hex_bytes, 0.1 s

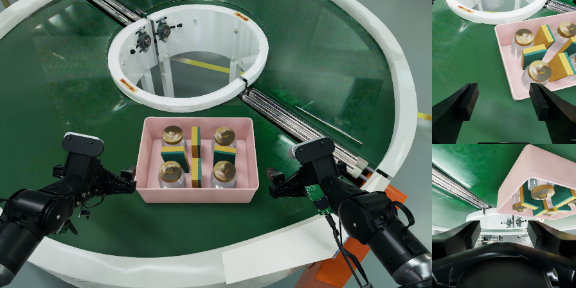R 167 561 346, -29 61 74, -93 0 -37, 69. L -211 569 344, 17 66 73, 97 0 -23, 70. Camera 756, 2 81 58, 100 -2 0

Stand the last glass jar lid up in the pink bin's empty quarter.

8008008008008008000008007DD7D48128207F4000
